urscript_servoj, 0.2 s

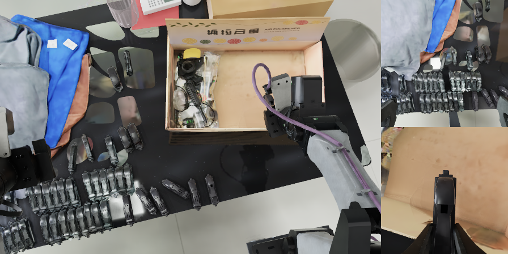R joints -8 85 45 -24 -7 -14, 330 -259 134, 45 5 -89, 12 -99 0, 18. L joints 13 75 92 -78 6 11, 282 275 364, 48 -1 -88, 1 -100 1, 90. Camera 96 5 1005, 27 -6 -96, -21 -98 0
servoj([-0.1479, 1.4759, 0.7936, -0.4250, -0.1195, -0.2383]) # right
rq_move(204) # right
servoj([0.2227, 1.3160, 1.6002, -1.3651, 0.1128, 0.1854]) # left
rq_move(0) # left

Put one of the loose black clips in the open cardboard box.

servoj([-0.1889, 1.7458, 1.0137, -0.3261, -0.0234, -0.0578]) # right
rq_move(215) # right
